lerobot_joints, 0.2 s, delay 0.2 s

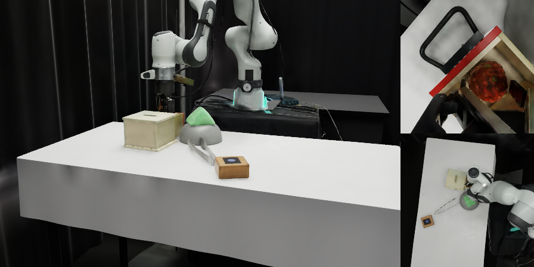R joints -12 21 -15 -136 11 155 8, 433 -243 61, -1 0 -100, 71 71 0, 71. Camera 1807 382 390, -92 -32 -24, -33 94 0
{"j1.pos": -12.3, "j2.pos": 20.7, "j3.pos": -15.4, "j4.pos": -135.8, "j5.pos": 11.2, "j6.pos": 155.2, "j7.pos": 7.6, "grip.pos": 81}

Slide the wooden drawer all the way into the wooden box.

{"j1.pos": -10.3, "j2.pos": 14.8, "j3.pos": -18.0, "j4.pos": -136.9, "j5.pos": 8.0, "j6.pos": 150.9, "j7.pos": 10.9, "grip.pos": 82}
